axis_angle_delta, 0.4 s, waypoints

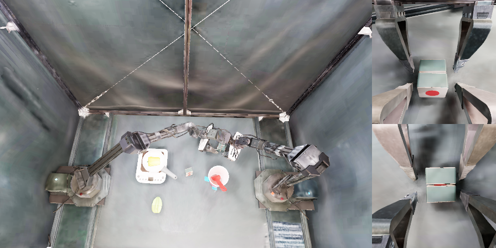R 213 -225 25, 17 43 -89, 93 -37 -1, 57. L 225 -194 19, -32 -78 -54, -93 37 1, 58. Camera -220 5 1234, 43 -1 -90, 2 -100 2

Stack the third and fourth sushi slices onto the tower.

right position: 0.0 0.0 0.0; rotation: 0.30 -0.16 -0.94 0.2; gripper: 2.2
left position: 0.0 0.0 0.1; rotation: 0.55 -0.79 -0.28 0.2; gripper: 2.2
